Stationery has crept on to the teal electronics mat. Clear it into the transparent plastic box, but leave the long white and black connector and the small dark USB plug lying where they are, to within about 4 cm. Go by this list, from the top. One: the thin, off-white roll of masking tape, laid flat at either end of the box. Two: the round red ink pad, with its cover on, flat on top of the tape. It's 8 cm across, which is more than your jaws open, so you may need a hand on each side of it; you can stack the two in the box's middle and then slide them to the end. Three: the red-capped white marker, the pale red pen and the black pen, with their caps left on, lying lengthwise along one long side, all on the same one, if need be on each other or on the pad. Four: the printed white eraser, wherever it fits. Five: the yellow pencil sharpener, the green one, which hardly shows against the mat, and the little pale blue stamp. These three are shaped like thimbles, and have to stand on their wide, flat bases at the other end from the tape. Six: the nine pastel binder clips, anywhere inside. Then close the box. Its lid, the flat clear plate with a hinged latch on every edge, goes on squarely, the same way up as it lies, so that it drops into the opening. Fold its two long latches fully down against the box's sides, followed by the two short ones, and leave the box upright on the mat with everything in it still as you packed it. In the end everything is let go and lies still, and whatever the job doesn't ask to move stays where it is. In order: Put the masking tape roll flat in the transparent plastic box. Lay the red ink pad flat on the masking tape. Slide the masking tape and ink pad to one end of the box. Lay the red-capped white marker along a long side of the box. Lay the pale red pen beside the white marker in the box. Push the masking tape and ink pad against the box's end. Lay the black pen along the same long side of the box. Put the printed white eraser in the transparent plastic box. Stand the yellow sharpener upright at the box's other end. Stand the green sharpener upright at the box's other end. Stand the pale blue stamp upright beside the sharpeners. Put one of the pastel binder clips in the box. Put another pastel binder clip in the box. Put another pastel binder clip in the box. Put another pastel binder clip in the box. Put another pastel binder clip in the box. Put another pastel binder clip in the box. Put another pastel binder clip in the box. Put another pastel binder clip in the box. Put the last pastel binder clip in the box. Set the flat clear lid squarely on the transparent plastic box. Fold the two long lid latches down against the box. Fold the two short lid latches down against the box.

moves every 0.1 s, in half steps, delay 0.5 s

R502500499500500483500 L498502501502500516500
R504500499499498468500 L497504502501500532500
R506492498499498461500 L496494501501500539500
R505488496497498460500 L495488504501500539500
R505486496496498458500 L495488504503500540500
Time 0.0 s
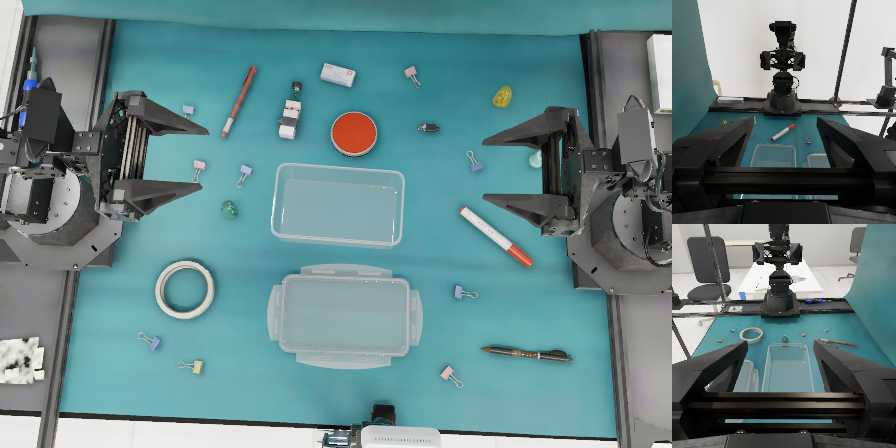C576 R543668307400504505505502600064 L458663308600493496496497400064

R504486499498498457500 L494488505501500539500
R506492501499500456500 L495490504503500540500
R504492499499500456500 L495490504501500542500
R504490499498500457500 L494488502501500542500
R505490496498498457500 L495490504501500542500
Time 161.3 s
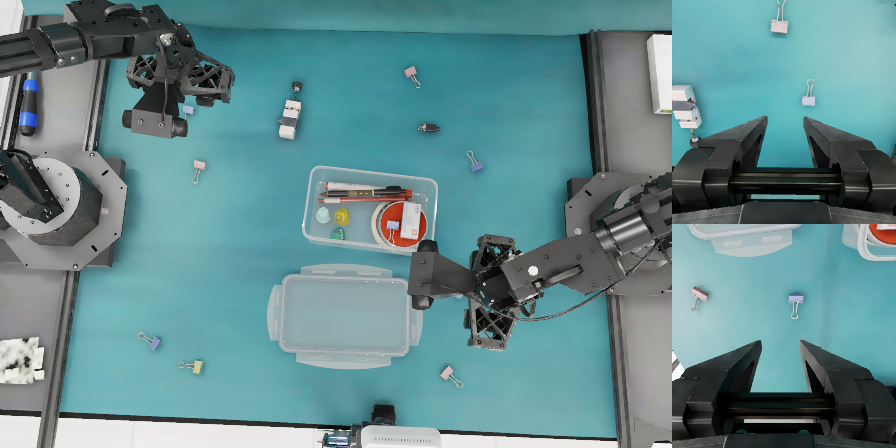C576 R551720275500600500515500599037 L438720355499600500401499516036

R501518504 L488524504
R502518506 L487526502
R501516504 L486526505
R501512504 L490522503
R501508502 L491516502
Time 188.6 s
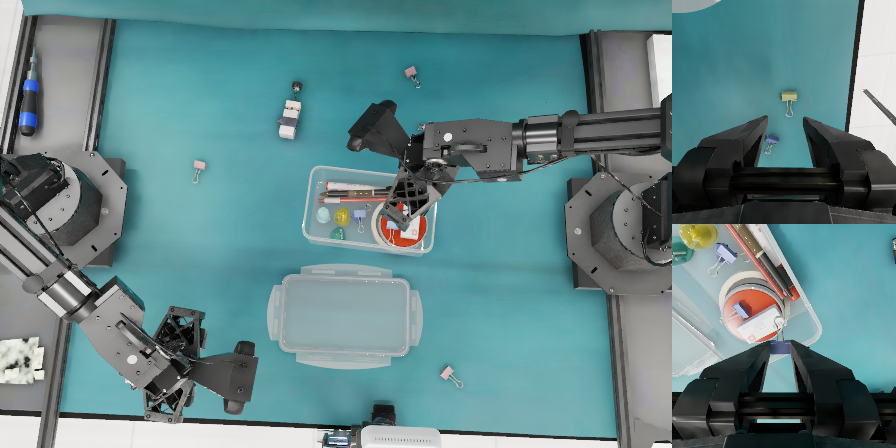C576 R531720312503600499561499579017 L443726249500600501485501401035

R488488494
R488488494
R490490497
R493492500
R496494498
R499496498
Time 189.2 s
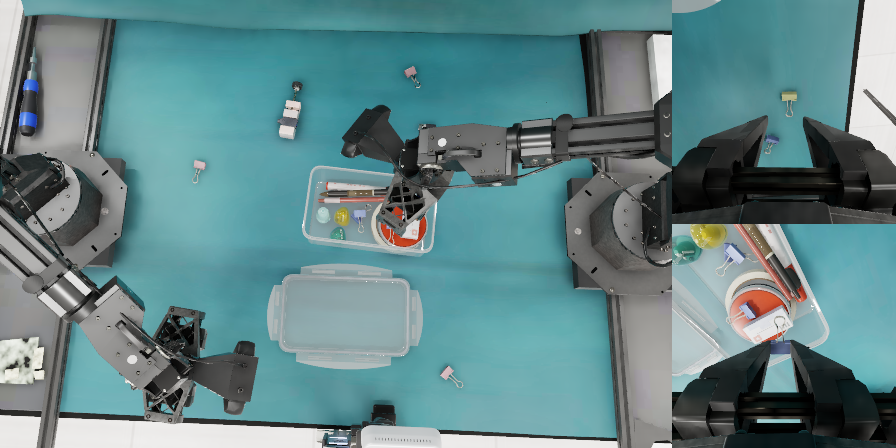C576 R529720311503600500560499580017 L443726249500600501485501401035

R497496500
hold
hold
hold
hold
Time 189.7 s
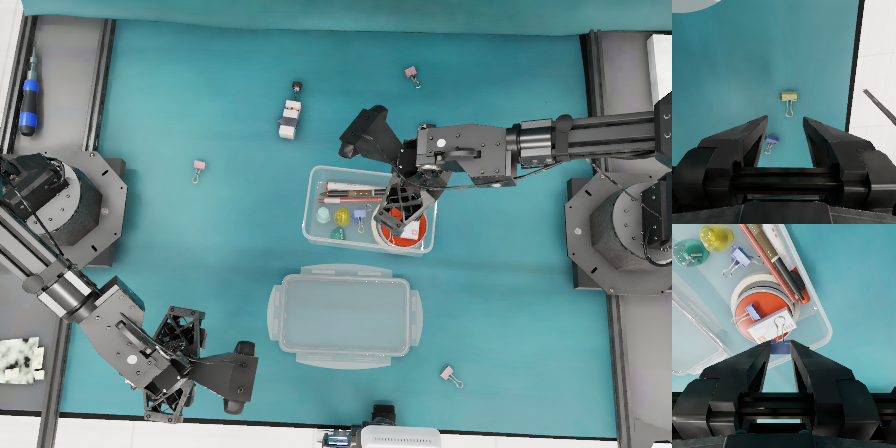C576 R528719311501600500560500580017 L443726249500600501485501401035

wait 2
R501530502 L498518497500494500500
R501560502 L497536492500490500500
R506558501 L495532494501494502500
R510554500 L495546496
R513554500498500494490 L496560501
R511542502 L497562502
R513526500 L497554502
R514518502 L498532501
R512516503 L497516502
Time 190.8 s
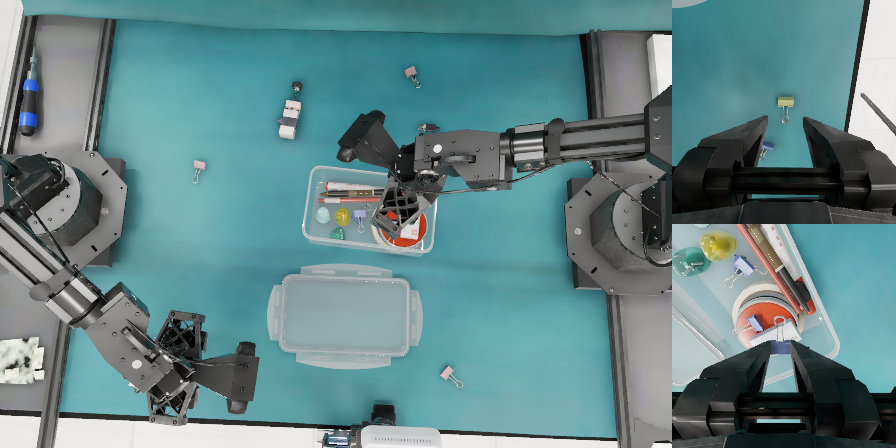C576 R527725311498600500560501580017 L443732248499600501488501401035

R512514503499498496514 L497506502
R512516503501498494511 L497504502
R510512503499500496508 L495504504
R507506502 L497504502
R504504502 L497502502
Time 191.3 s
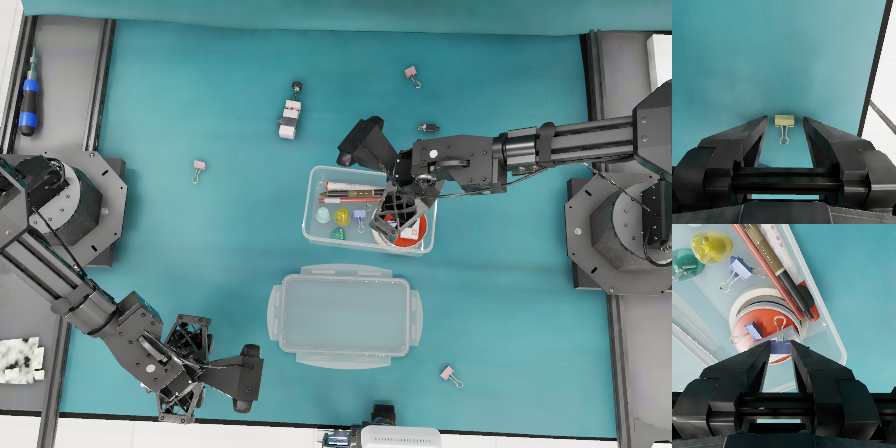C576 R527728311499600499560501580017 L443741248499600501488501401035

hold
hold
hold
R500470500
R500440500
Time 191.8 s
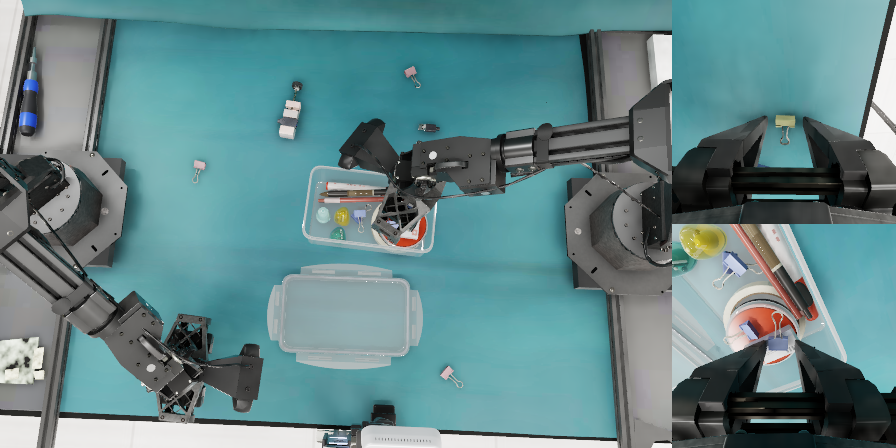C576 R528730311501600499560500580027 L443741248499600501488501401035

R496422521506508508500 L500500500500500500464
R490416540509514516500 L498500501500500500464
R489434543508514514500 L500498500499500498479
R493460558510514513500 L500498500499500498483
R494480572511516514500 L500500500500500500483
R494488582512518516500 L500500500500500500483
R499492563508514511500
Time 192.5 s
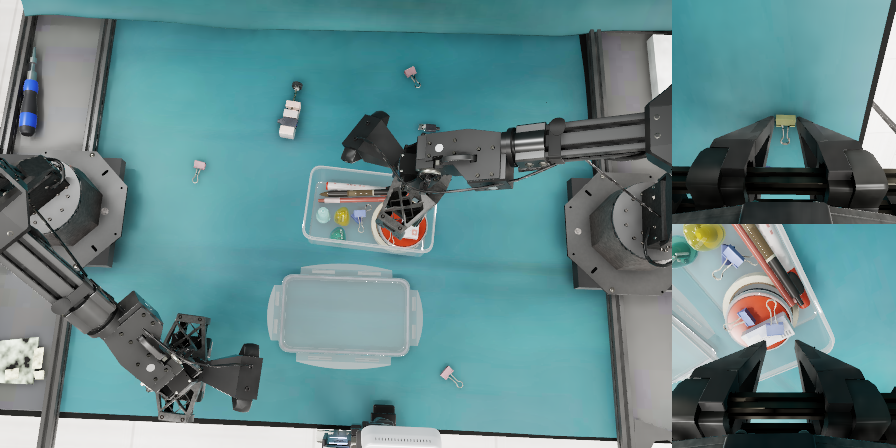C576 R529720314500600501562499578027 L443741248499600501489501401018

R500496560507514510505
R499496568510514510505
R499496583511516512500
R501498564509514508500
R501500562509512508500 L509482506500504500490
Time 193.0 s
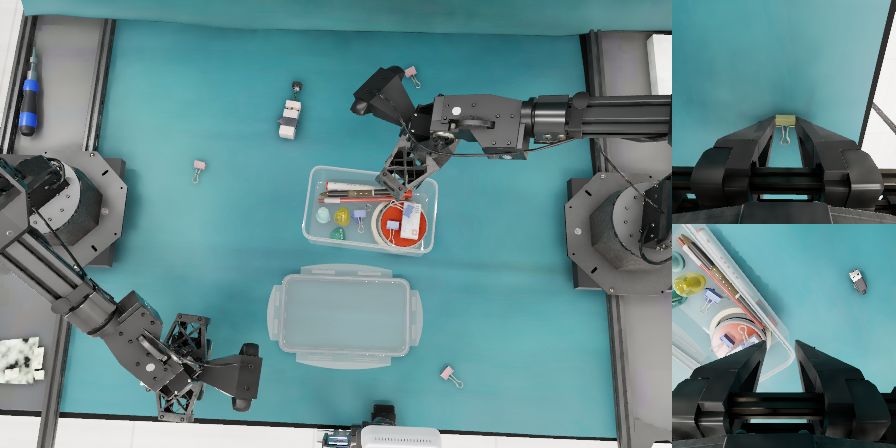C576 R529718328493599508570499572027 L443741248499600501489501401018

R500502567512514509500 L516466511500508500490
R501504582512516509500 L521450512499510498490
R502502563508514507500 L526456505498506497490
R501500564509514508500 L541464515498512497490
R495498571512514509500 L554470522496520498490
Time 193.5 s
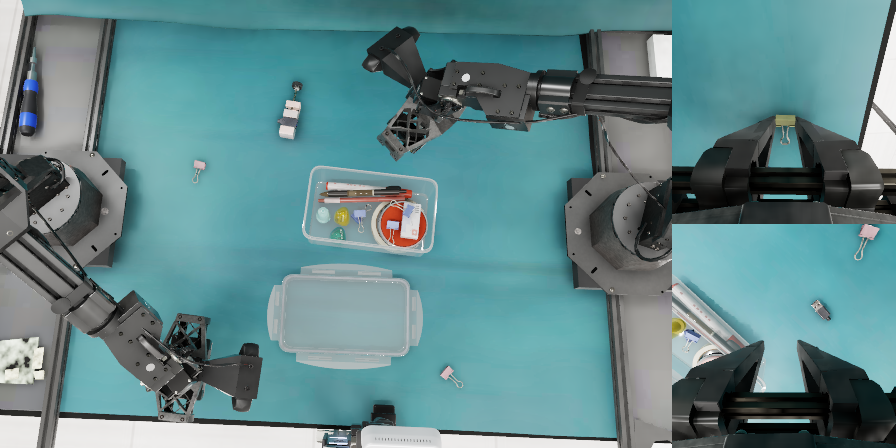C576 R529718342487598515576500565031 L443741249499600501488501401018

R493498585513516510500 L568468531495524496490
R495496566512512509500 L554472522496516495490
R494494569512512509506 L551474522496516495490
R491496574514514509506 L556472525498522497490
R495498586514516509500 L566470531498524497490
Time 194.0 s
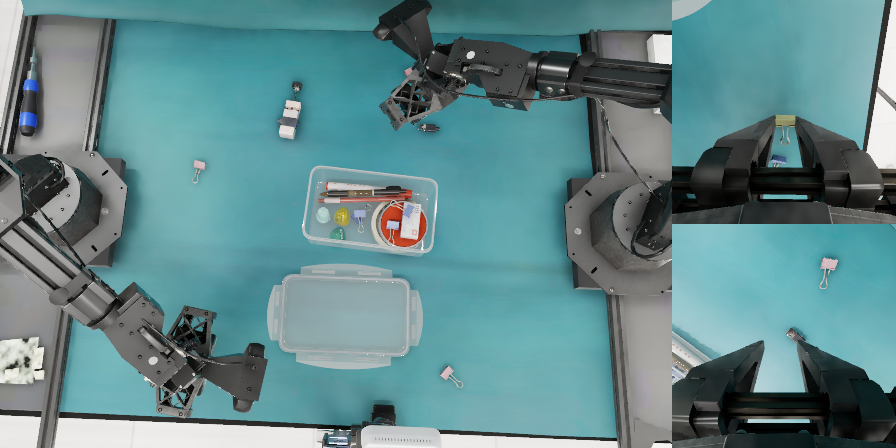C576 R530720356485596523582499557031 L446736253497600503476502403018

R495494566512512509500 L554476525498516497490
R497510542508508507500 L556480528498520497490
R496528525508506507500 L564480535499528498490
R496530518506504505500 L565480537499524498490
R501520512 L570478540499524498490
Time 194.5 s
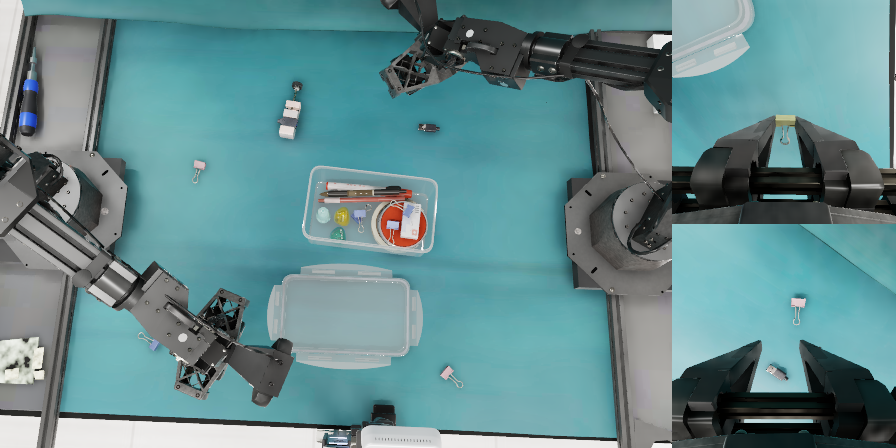C576 R531721372484593532588499548037 L457732259498600502459501409018

R500506507 L573478541499530498490
R499498506 L565480537499526498490
R500496503 L567478540499524498490
L573476541499530498490
L566478538499526498490
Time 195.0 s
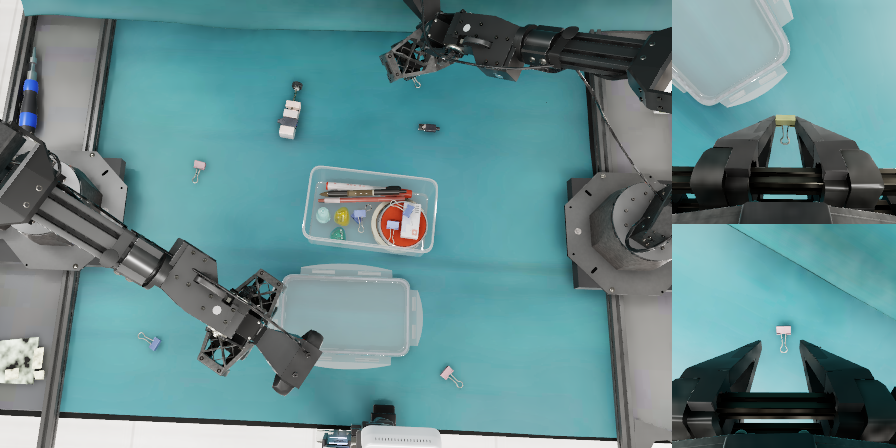C576 R531726378483591537589499545037 L467728266498600502442500419018

R498496501 L568476541498524497490
L572474543498528497490
L566476538498526497490
L567474540498526497490
L572474543499530498490
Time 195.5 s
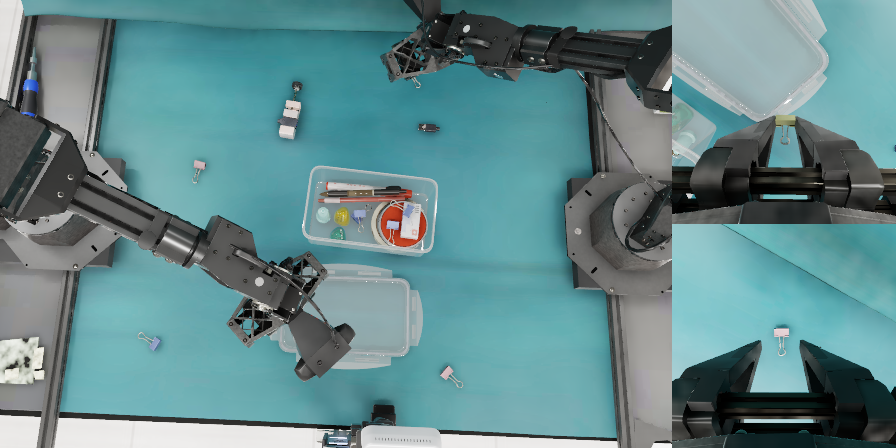C576 R532727378483591537590499544037 L480725274497600502424499435018

L564474539499526498490
L566472545499526496490
L572472546499528496490
L565472541498526497490
L565472544498526497490
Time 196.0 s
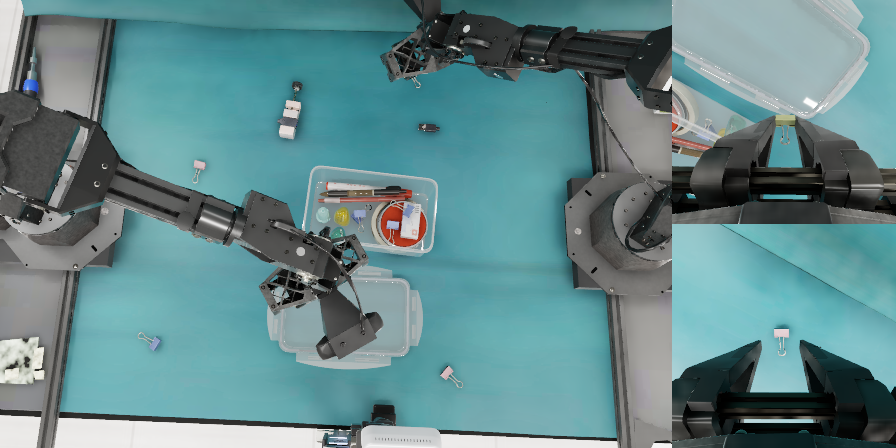C576 R532727378482591537590499544037 L493722282497600501410498456018

L569470546498530497490
L561472542498524497490
L557474540498522497490
L552474536498522497490
L548474531498520497490
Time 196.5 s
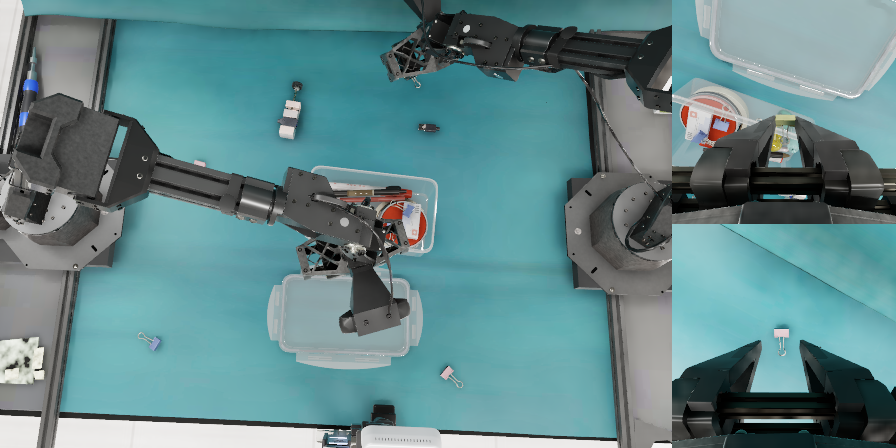C576 R532727378482591537590499544037 L507719291497600502402498480018

L539478529498516497490
L530478520499510496490
L522486516498510494490
L517494512499510496490
L515498514498510497490
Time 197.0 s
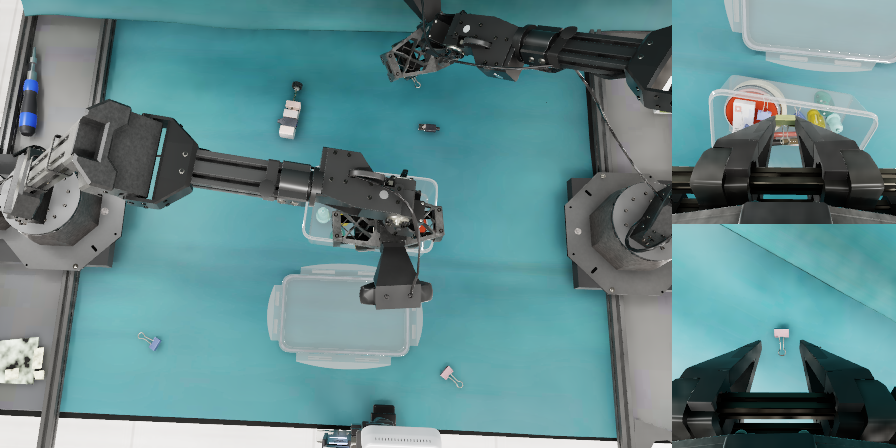C576 R532727378482591537590500544037 L518717298497600502400497498018

L514500512498510497490
L514496512498508494490
L514496512498508494490
L512494509499506496490
L507492510
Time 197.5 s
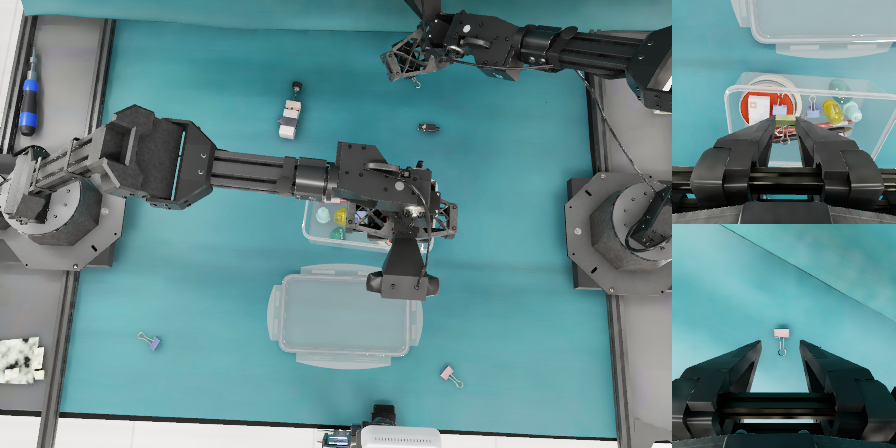C576 R532726378482591537590500544037 L520718300497600502400496506018

L507486510
L508484511
L507484510
L509484508
L508484507
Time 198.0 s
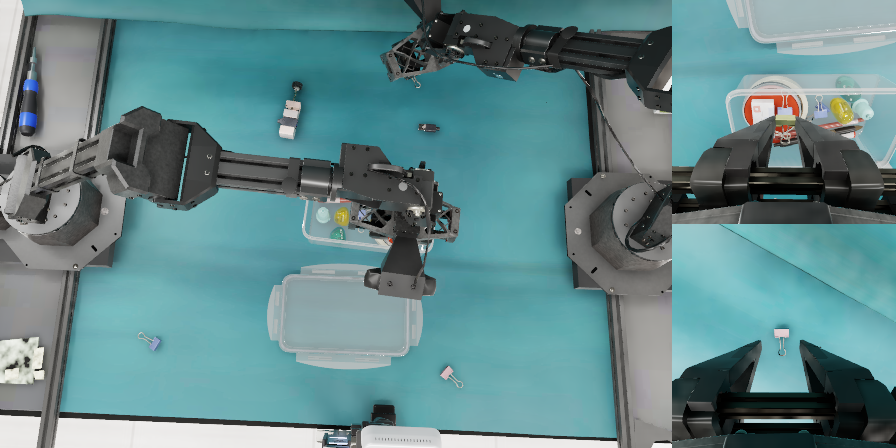C576 R532726378482591537590500544037 L521720300497600502401497512018

L504488505
L501494502
L500494497
L500494497
L502494499
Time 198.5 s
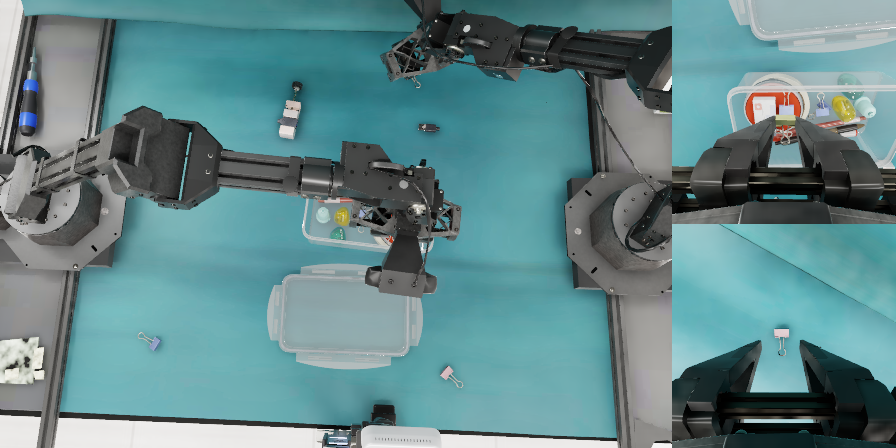C576 R532726378482591537590500544037 L522719302498600502401498512018

L500496500
hold
hold
L500494500
L500496500
L500496497
L500496500
L500496500
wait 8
R499518506 L499532498
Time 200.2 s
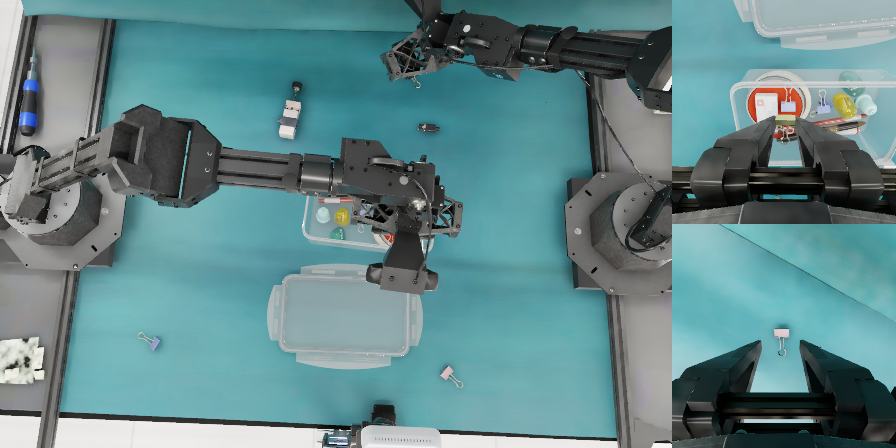C576 R532726378482591537590500544037 L522718302499600502401499512018

R494534509 L498560501
R498538511 L500556500
R501554504 L501548502
R501568502 L498550501
R503572498 L498540501
R508564497 L497530500
R508544497 L497522502
R506528495 L497522500
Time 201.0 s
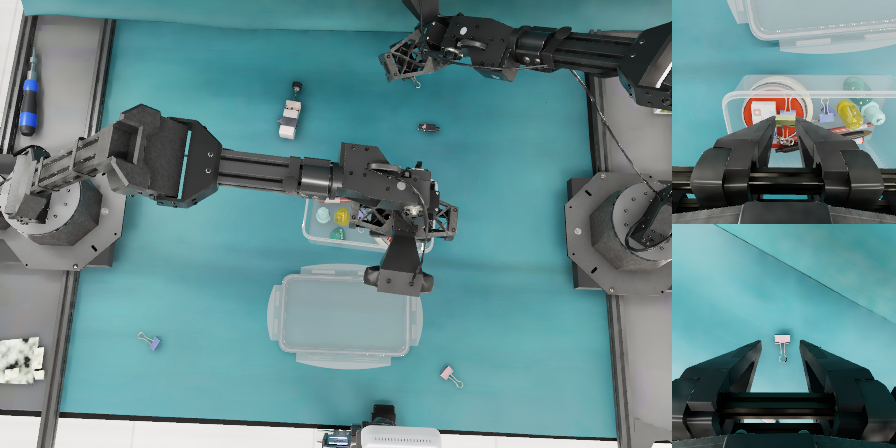C576 R530730380481591538590500544037 L522725302500600501401499512018

R506520495 L497522502500500503514
R508516494 L498520501500500503510
R506516495 L498518501500500503508
R506512498 L500514503
R505510496 L498510501
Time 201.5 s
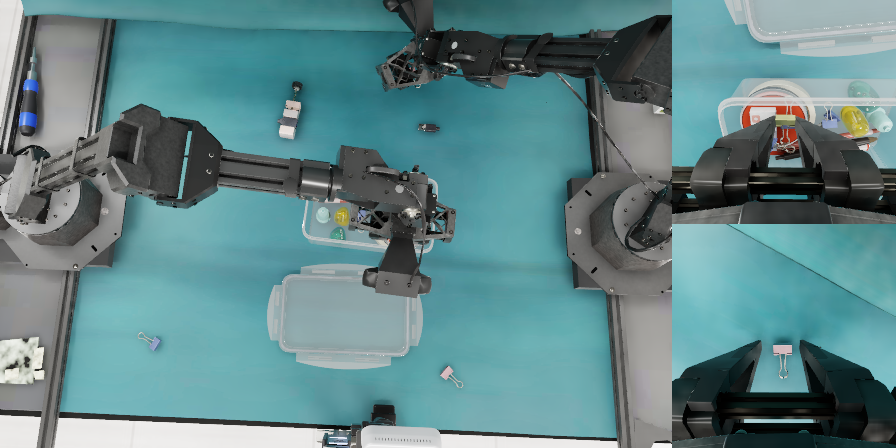C576 R530739380481590538590501544037 L522728302500600501401500512018

R503504498 L500506500
R502504496
R504504499
R504504499 L501470502
R502504499 L501440502
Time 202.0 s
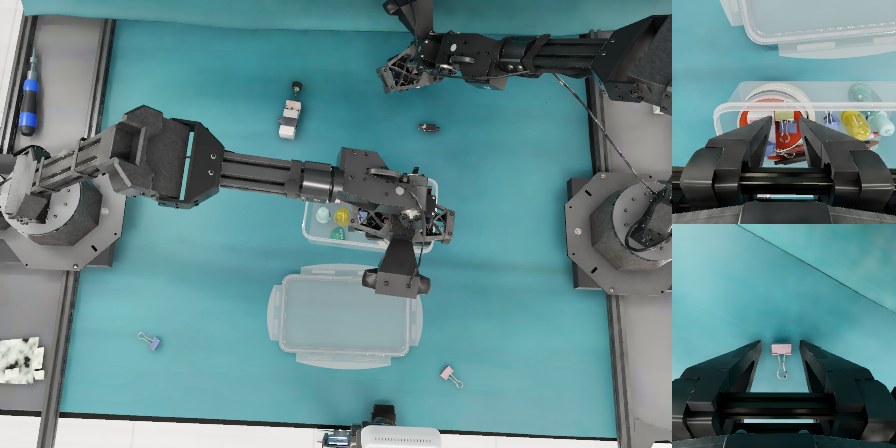C576 R531741380482591538590500544037 L522730302499600501401499512027

R503504498499498498464 L481424492500488500500
R503504498499500498464 L464420482500478497500
R502504499499498498477 L466430481499480496500
R504504499499500498484 L454450469498482494500
R503504498499500498484 L436472458499480496500
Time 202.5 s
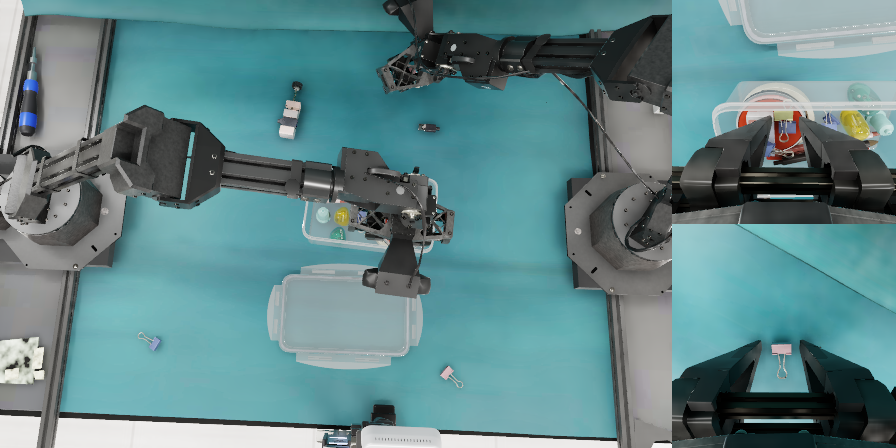C576 R531741380482591538590500544037 L522728302498600501401498512027

R503504498499500498484 L426480451499478496500
R503504498 L445478459499486496500
R503504498 L444482462499486496500
R503504498 L434486462500482497500
L425488456499478496500
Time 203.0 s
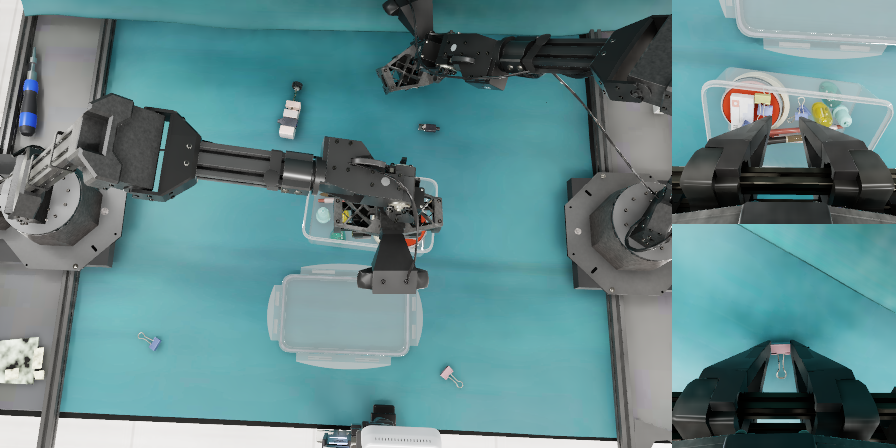C576 R531741380481591538590500544017 L512720300497600501400497494027

L444488462499486496500
R500486490500496500490 L444488462500486497500
R497468482500492500490 L435490463500480497500
R493452478500492500490 L423492457500478497500
R487450482501492502490 L442492466500486497500
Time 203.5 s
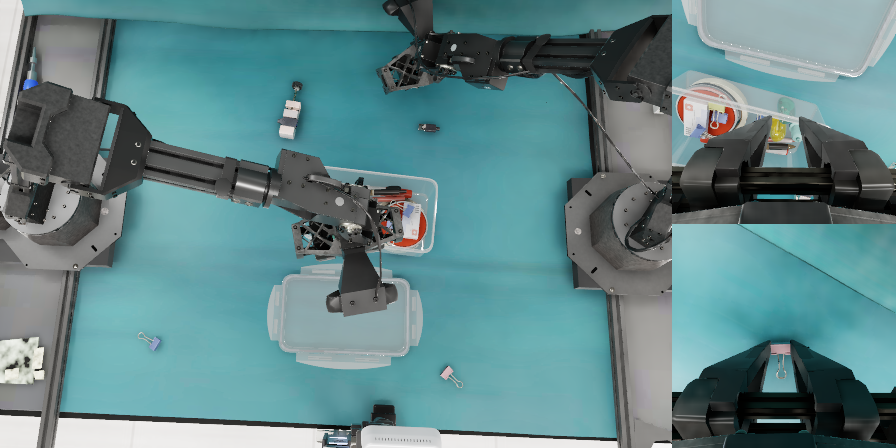C576 R531741380481591538590500544017 L498720293497600501402497478027

R474452462502484503490 L442494466500486497505
R467456440504476505490 L434496465500480497505
R463456423504470505490 L425496459500480497500
R469462441504476505490 L442498466500488497500
R470462443502476506490 L442498466500486497500
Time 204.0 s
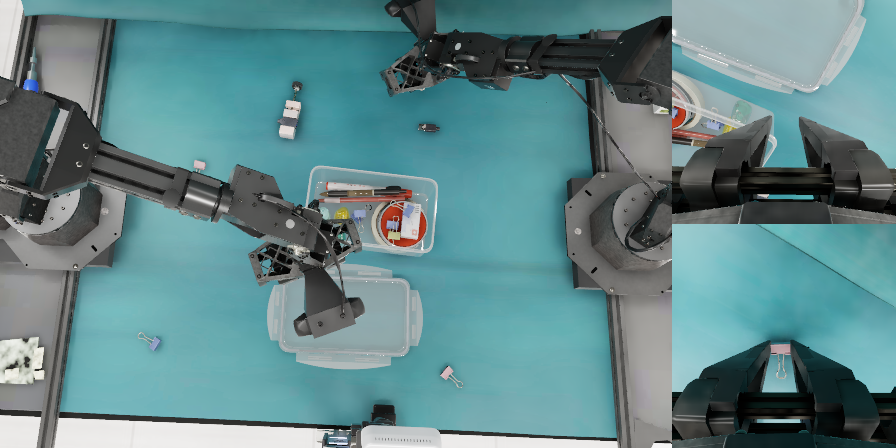C576 R532738377483592535588499547017 L485719286498600501407498464027

R471462437501474504490 L433500467500480500500
R467458425502470503490 L423500460500478500500
R471464442504476505490 L442500469502486499500
R472466439502476503490 L440502470502486499500
R471464434501474504490 L432504469502482499500
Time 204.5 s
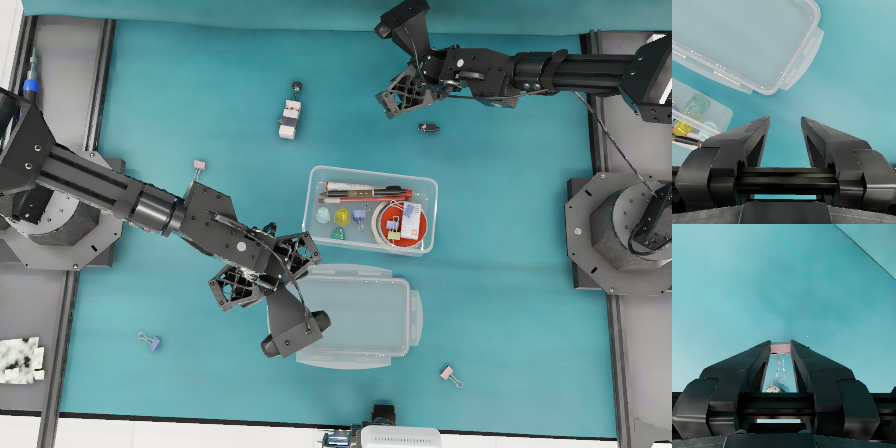C576 R528732365477592532580499560017 L472719280499600501414499449031

R467458422501470504490 L422504463500480500500
R473466440501476504490 L443502470499488498500
R473466440501478504490 L441504471500486500500
R473466433501474504490 L433506470502480499500
R469460421501470504490 L421506464502480499500
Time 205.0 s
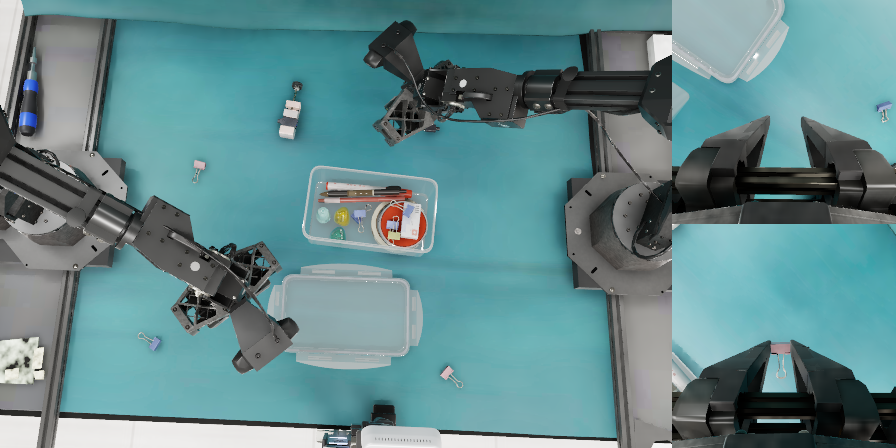C576 R523727350471592527566499575017 L456720273498600501425500434031

R473468438501476504490 L438506471502488499500
R472466439501478504490 L441506474501486502505
R469460436502474506490 L432508473501482502505
R464454422502470506490 L422508466503480500500
R467458440500476507490 L440508473502488499500
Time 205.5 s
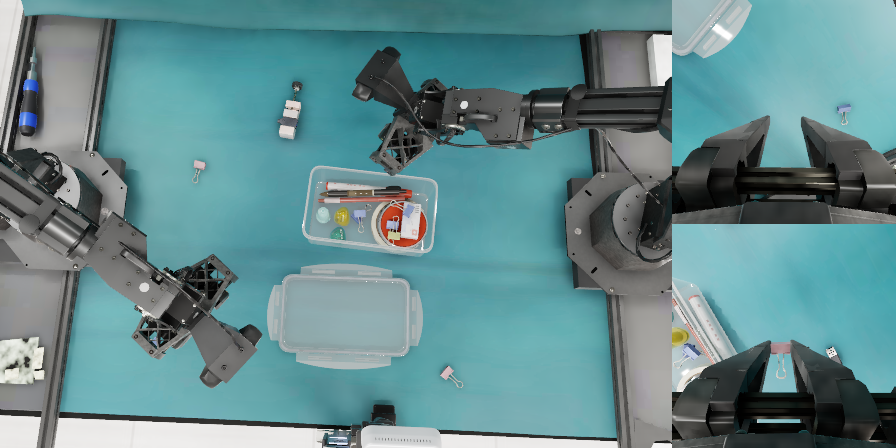C576 R519723337467592521553500585017 L444720267499600500436500423031

R466462441500476507490 L460520483502494499500
R468464444500478507490 L477528492
R467462442500476507490 L481532494503496500500
R471464447500480507490 L481532494
R473466458500484507490 L483530498
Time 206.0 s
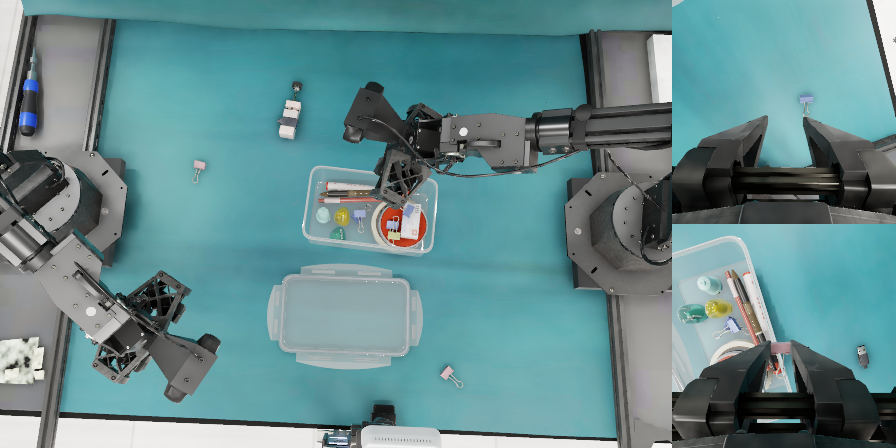C576 R516719323465592514536499593017 L430721260499600500448500415035

R477480470500484507490 L487522500
R479488478500486507490 L491516502
R481496484500488507490 L491514502
R484500485500488507490 L492514503
R485504484499488506490 L492512503
